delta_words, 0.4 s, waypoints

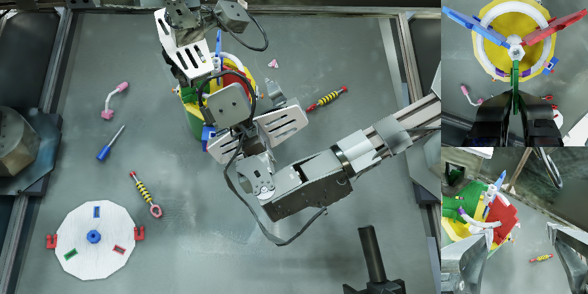R 44 583 381, -9 30 95, 86 -46 22, 63. L -71 631 443, 2 100 -1, 44 -1 -90, 4. Camera 836, -1 90 44, 100 1 0

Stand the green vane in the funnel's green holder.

R open 1 L down 9 tipaway 0 close 4
